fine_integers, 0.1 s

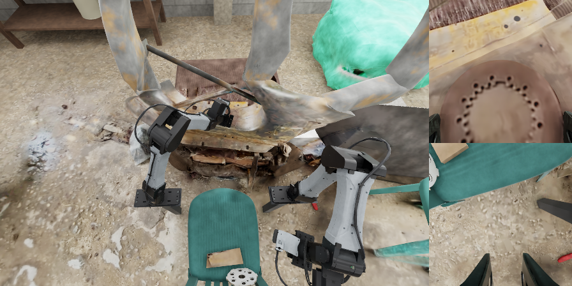R -201 -212 609, 10 23 -97, 94 -34 1, 24. L 435 -7 531, 64 -34 -69, -43 -90 4, 93. Camera -166 47 1362, 46 0 -89, -2 -100 -1
-20096,-21234,60857,-24471,-17172,-3252,2411,43470,-679,53095,26495,-5813,11126,9264

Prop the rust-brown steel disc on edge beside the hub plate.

-20102,-21229,60858,-24453,-17159,-3276,2442,40796,774,53025,26570,-5795,11063,5952
